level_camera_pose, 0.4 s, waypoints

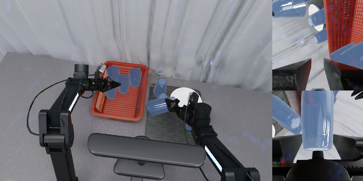R 176 813 398, -51 42 75, -61 -79 3, 62. L -72 817 494, 86 44 26, -50 83 25, 23. Camera 1048, 2 87 50, 100 -2 0
R544703350449542575439421503062 L482704373586544526450583525023

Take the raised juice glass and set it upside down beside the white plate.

R553712348473562573408460501021 L472713382561574527422550539023
